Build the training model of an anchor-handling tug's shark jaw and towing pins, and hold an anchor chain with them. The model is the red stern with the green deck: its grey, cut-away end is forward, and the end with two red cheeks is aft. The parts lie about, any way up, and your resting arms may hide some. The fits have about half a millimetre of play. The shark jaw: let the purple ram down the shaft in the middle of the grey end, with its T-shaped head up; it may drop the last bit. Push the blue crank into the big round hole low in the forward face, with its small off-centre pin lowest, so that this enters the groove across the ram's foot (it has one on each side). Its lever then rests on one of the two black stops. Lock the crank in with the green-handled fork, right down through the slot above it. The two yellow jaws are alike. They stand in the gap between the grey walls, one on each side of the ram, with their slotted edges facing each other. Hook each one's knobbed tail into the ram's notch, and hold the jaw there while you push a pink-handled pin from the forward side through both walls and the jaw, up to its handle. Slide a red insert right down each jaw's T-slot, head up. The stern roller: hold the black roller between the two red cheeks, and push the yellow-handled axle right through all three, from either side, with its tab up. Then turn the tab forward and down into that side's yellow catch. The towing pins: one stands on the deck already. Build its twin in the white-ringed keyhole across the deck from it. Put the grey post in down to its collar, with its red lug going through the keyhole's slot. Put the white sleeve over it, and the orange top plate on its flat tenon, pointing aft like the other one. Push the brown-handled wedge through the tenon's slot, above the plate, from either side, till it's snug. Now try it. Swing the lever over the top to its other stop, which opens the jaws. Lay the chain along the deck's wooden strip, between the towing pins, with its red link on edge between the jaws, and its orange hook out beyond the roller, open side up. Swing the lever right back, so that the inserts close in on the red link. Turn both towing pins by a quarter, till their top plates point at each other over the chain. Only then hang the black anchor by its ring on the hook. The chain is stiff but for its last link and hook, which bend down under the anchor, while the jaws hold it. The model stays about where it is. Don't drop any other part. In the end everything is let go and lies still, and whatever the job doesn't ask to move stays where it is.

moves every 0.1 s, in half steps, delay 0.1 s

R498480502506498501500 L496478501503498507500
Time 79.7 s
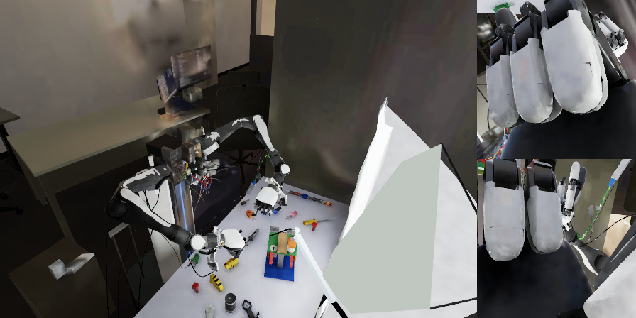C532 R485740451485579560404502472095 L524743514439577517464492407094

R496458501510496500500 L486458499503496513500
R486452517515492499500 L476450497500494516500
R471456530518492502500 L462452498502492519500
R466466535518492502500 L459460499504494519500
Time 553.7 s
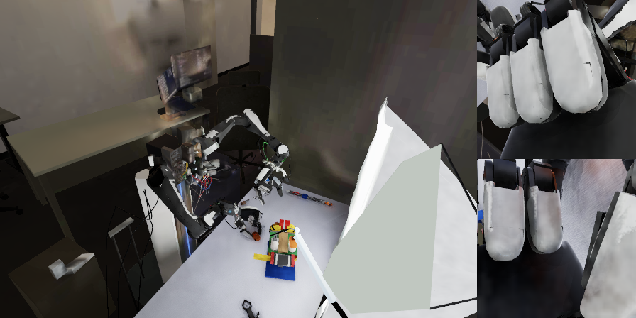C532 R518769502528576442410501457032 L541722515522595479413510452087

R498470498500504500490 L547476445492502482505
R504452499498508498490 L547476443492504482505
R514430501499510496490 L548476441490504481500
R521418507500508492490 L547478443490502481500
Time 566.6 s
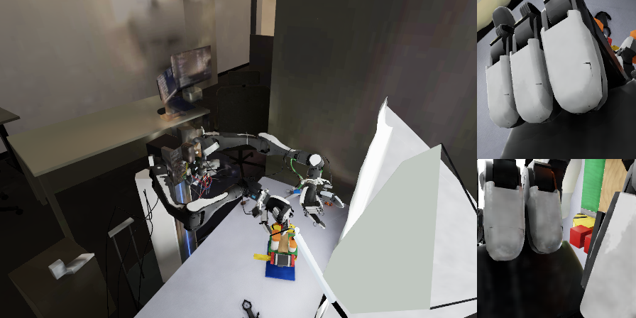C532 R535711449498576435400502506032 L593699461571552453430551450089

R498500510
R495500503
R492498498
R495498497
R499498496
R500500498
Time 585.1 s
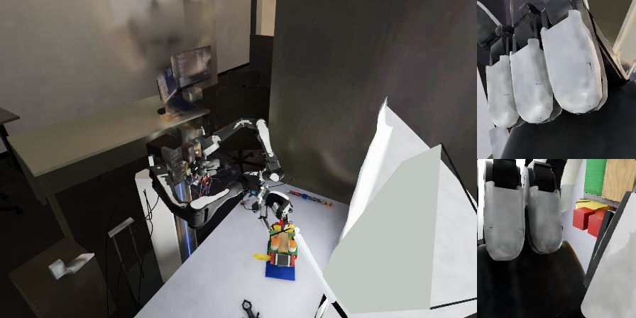C532 R535709455498576435400502506045 L512761570492599491428500569025

hold
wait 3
L498516500
L497530497
L495530497
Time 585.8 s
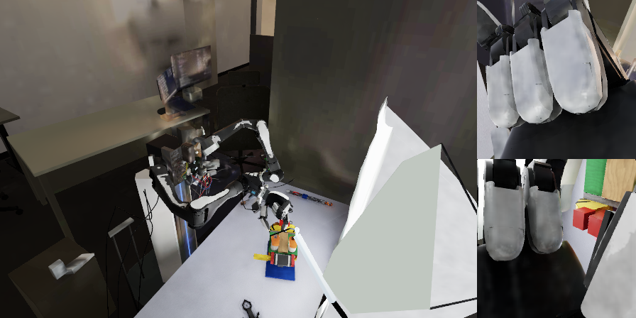C532 R535709455498576435400502506045 L512763570492599491428500570025

L493526496
L495522497
L497520497
L496518499
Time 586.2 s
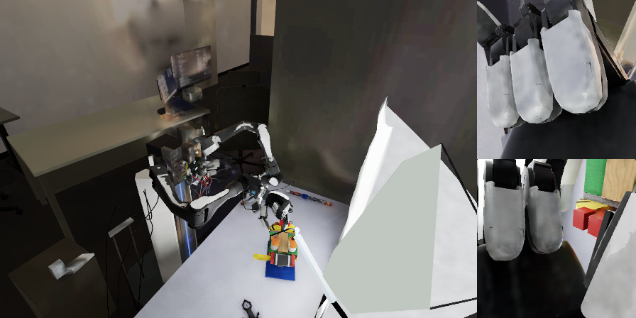C532 R535709455498576435400502506045 L511767569491599491429500570025

L496512499
L496510499
L498512498
L498512498
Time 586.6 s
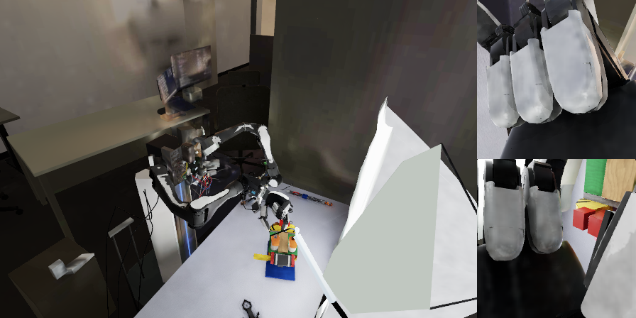C532 R535709455498576435400502506045 L511770569491599491429500570025

L498512498
L496510499
L496508499
L497508497
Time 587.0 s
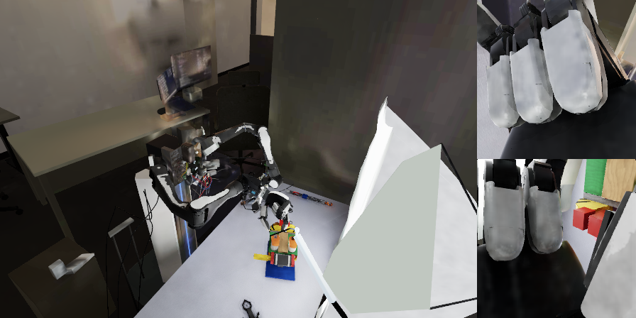C532 R535709455498576435400502506045 L511771569491599491428499570025

L497508497
L497508497
L497508497
L497508497
L498508500
L498508500
L498508498
L498508498
L498508498
L498508498
L500504498
L502498500
L502500498501500496477
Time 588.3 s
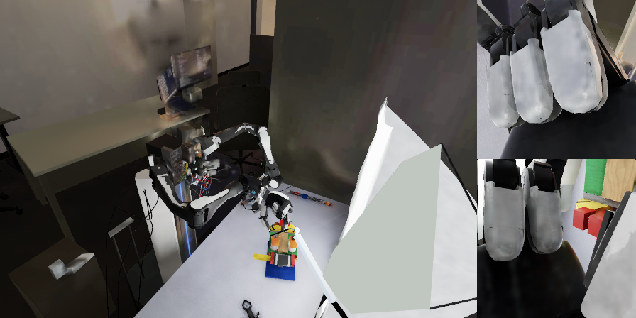C532 R535709455498576435400502506045 L511771569490599491428499570025

L502500498501500496477
L497498503502502500488
L497494503
L502494502
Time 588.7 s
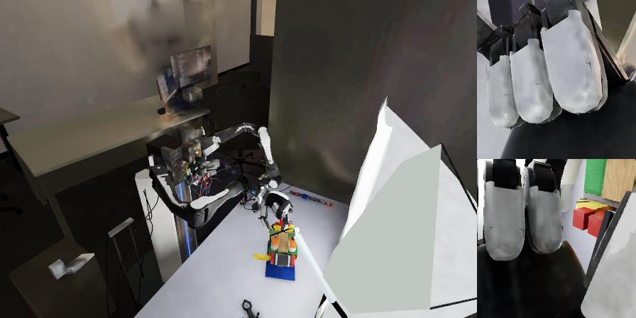C532 R535709455498576435400502506045 L511772568493599491428501570004

L502494502
L502496502
hold
hold
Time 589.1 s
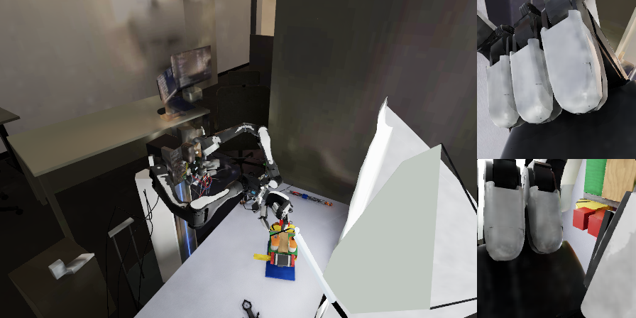C532 R535709455498576435400502506045 L511771569492599492428500570004

hold
L503492497
L505484495
L507480495
L509480496
L509480496
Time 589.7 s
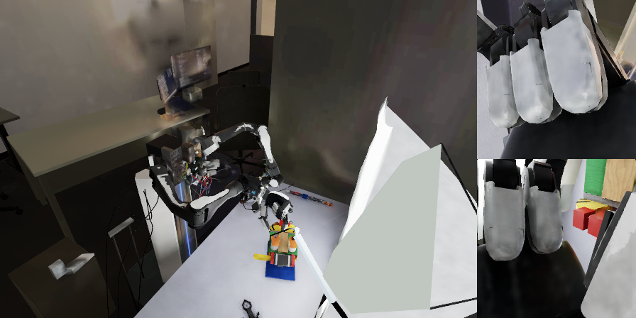C532 R535709455498576435400502506045 L511768568492599492429500570004

L509480496
L507488497
L504494501
hold
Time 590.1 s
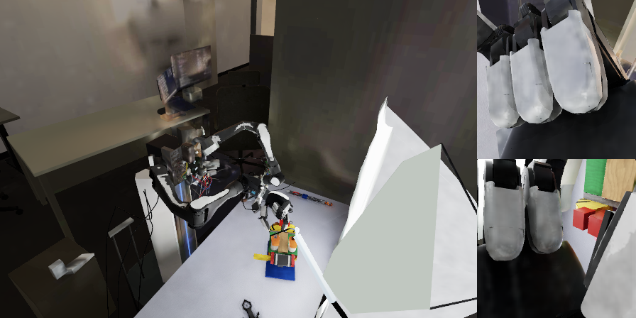C532 R535709455498576435400502506045 L513766567492599492429500570004

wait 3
L493502474500492502500
L486502450500484502500
L483500429495478503500
L482500422496476501500
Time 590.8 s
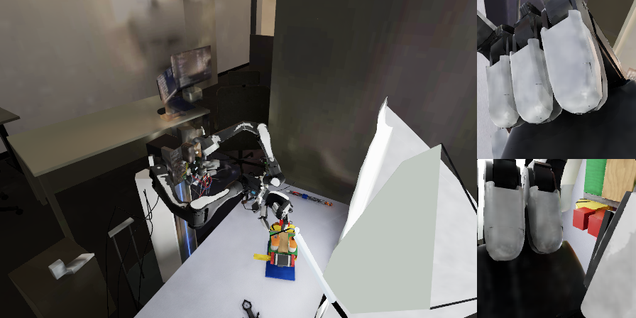C532 R535709455498576435400502506045 L512766562493599492423500564004

L486500442498482502500
L485498439497482503500
L486500433500478502500
L486498442496484501500
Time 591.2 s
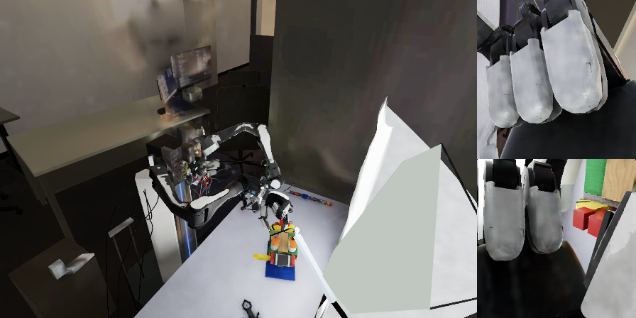C532 R535709455498576435400502506045 L510766550494599491415500552004

L486498442496484501500
L486500435500478502500
L488498442498482502500
L485498439496484501500
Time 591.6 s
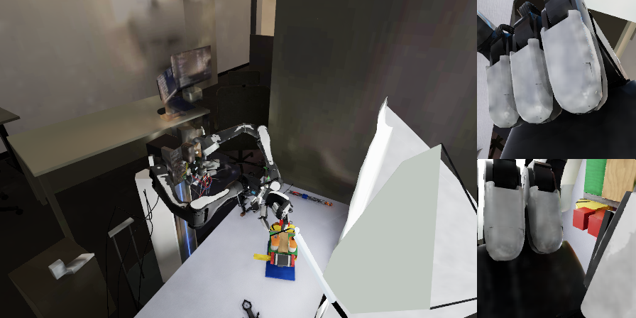C532 R535709455498576435400502506045 L508765539496599490408500540004

L484500433498478502500
L488498444498482502500
L484498441498484502500
L484498433500480502500
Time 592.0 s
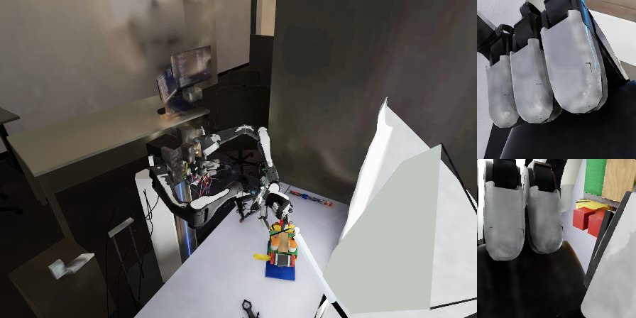C532 R535709455498576435400502506045 L506765528497599489404500528004

L486498442498482502500
L485498439496482501500
L484498433498478500500
L488496442498482502500
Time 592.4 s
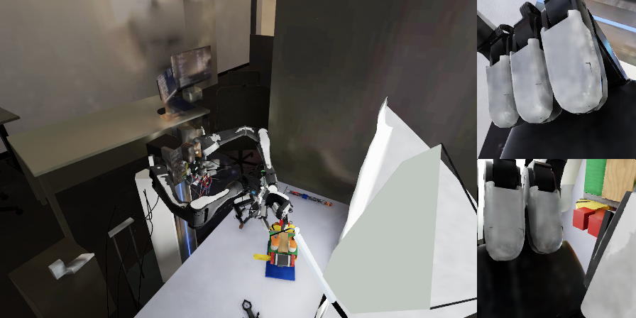C532 R535709455498576435400502506045 L505765517499599489401501515004

L482496441498484502500
L484500435500480500500
L486498442496484501500
L485496448495486503500
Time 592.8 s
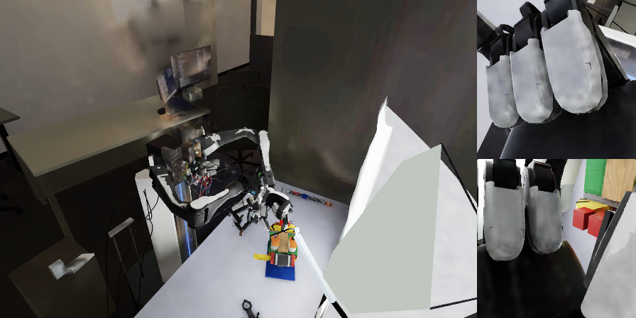C532 R535709455498576435400502506045 L503765505501599488400501501004

L486500452500484502500
L488498450500484500500
L489498459498488500500
L491498476
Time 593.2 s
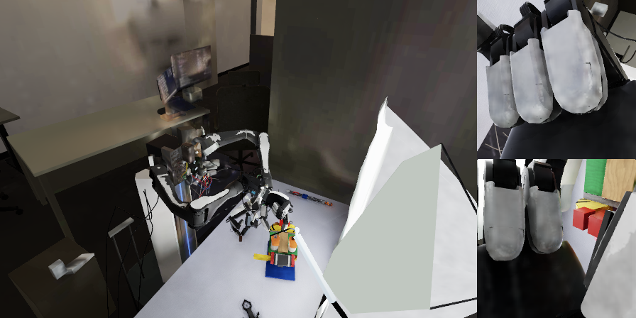C532 R535709455498576435400502506045 L501765497502599488400501491004

L494500482500496502500
L494500482500494502500
L495498478500494502500
L496498481500494500500
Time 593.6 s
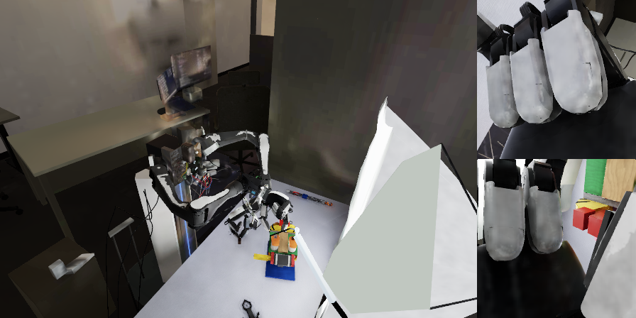C532 R535709455498576435400502506046 L500765493502599488401500488004

L496498481
L496500481500494500500
L496500483500494500500
L496500489
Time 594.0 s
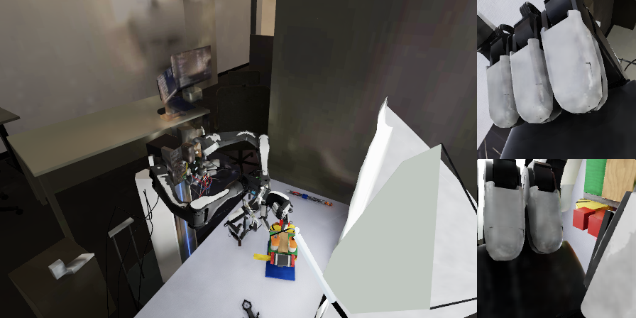C532 R535709455498576435400502506046 L500765490502599488401501484004

L497500495
L497500497
hold
hold
R500498498494498501485 L502488498498498502500
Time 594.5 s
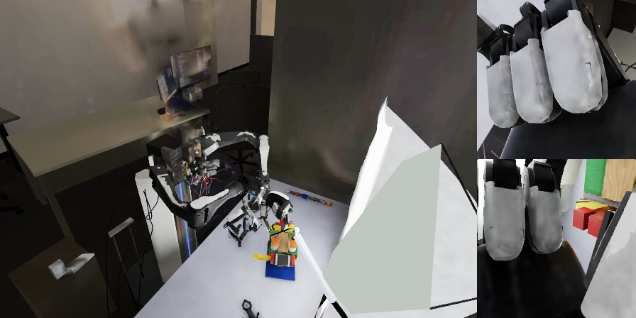C532 R535709455498576435400502506046 L499765489503599488401501483004

R501496496488498499485 L504476501
R500490490478498499490 L504470501489498504500
R499484485471498500495 L504472501481498502500
R498476473467498499500 L499474504476496505500
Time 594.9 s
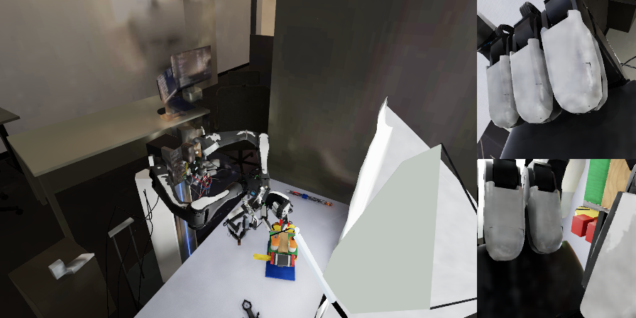C532 R535708453499570429400502504036 L499761488501599484401498483004

R496470464464496498500 L495472505472496506500
R491466457464496498500 L493472505472494508500
R486466450463498500500 L491474502472494508500
R482466451463498500500 L488478499471496510500
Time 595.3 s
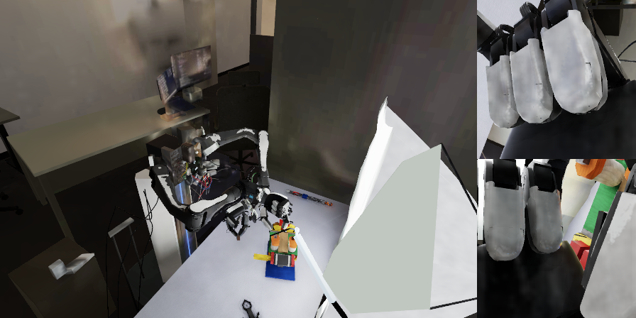C532 R534701447503547412400504499035 L497754487498592460402491483004

R479466456464498498500 L486480499473498510500
R472470469464494498500 L490486500480498508500
R469472481463492500500 L496490499485496505500
R464480498465488501500 L500498500493498503500
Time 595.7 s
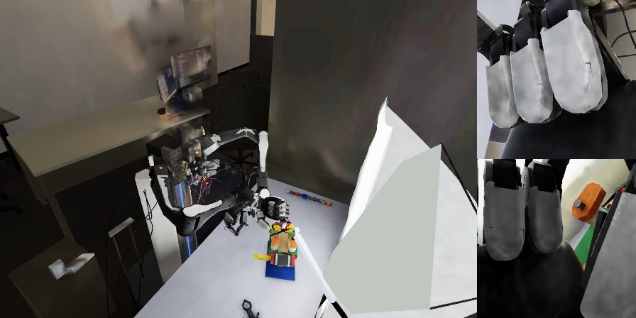C532 R531693441507522403400504494035 L495749486495582443403483484004

R461484510466486499500 L502502502
R458486524466484499500 L502502502
R459488530468484497500
R460488534468484497500
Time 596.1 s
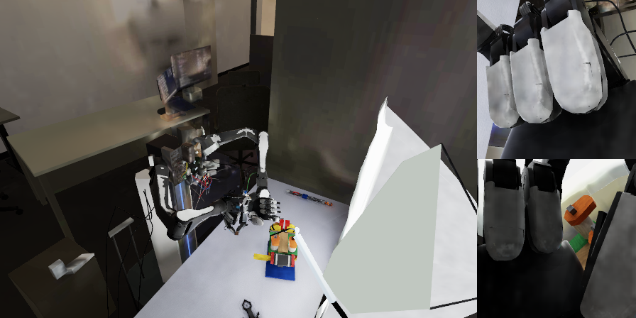C532 R525689444516500401401503484035 L495749486495581442403482484004

R461488537466486497500
R466490533466488497500
R472490533466488497500
R475490529464490496500
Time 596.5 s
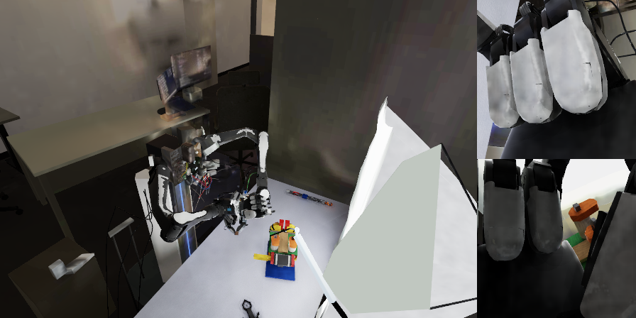C532 R517686453527473407404501472035 L495749486494581442403482484004

R478490526462494496500
R481492522462496496500
R483494523462496496500
R485496521462496496500
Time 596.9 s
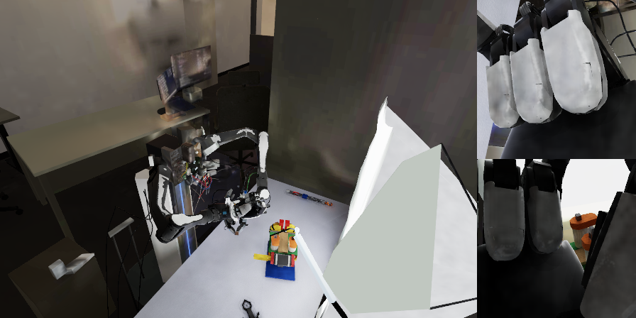C532 R513683459530449419406497467035 L495749486495581442403482484004

R487498522462498496500
R487502520461500493500
R489504520462500494500
R490508518462500496500
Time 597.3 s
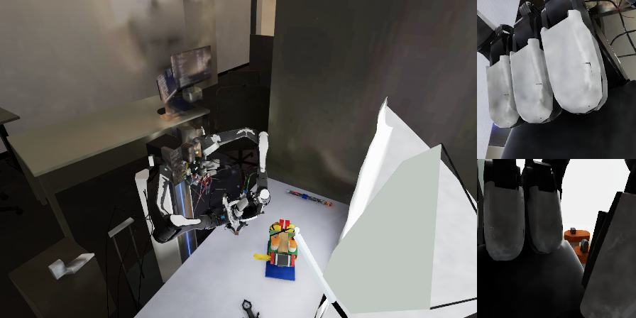C532 R510682465529429436406492467035 L495749486495581442403482484004

R490510518462500496500
R490512518460500495500
R492514517460502495500
R492518517460502495500
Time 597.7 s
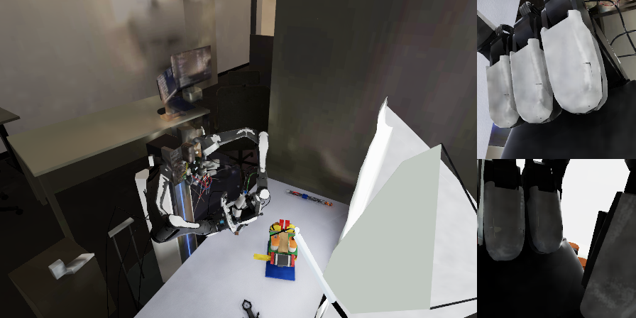C532 R508683470526415454406488468035 L495749486495581442403482484004

R493522515462502496500
R491524514462502494500
R491526512461502493500
R494530511460502495500
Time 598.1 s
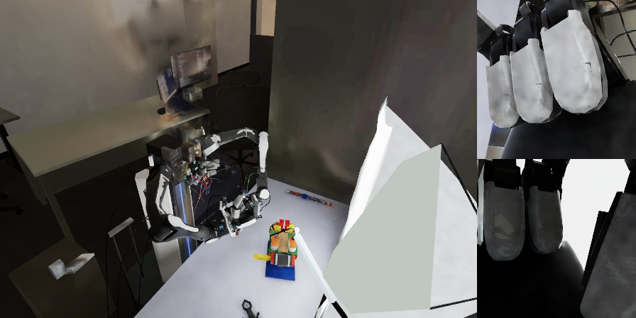C532 R505687475522404482405484473035 L495749486495581442403482484004

R494534509460502495500
R494536507460502495500
R495538505462502496500
R495540503462504496500
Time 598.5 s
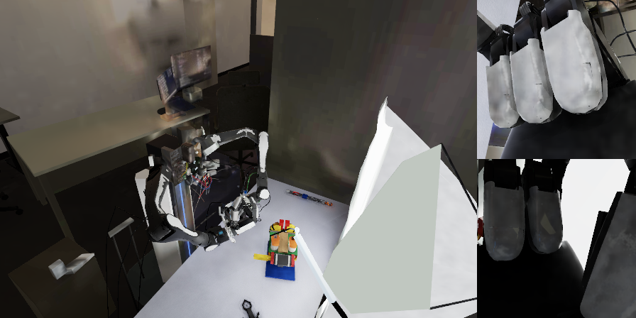C532 R504692477518402505404481478035 L495749486495581442403482484004

R495542503461504493500
R494544499460502495500
R495546497460502495500
R495550493460502495500
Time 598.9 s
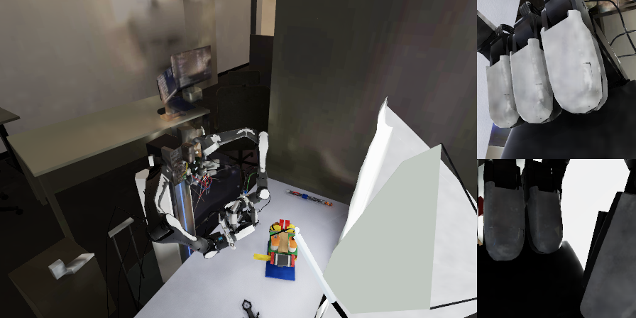C532 R502700479514406530403481484035 L495749486495581442403482484003

R496550491462502496500
R494552489460502495500
R495554487460502495500
R496554483460502495500
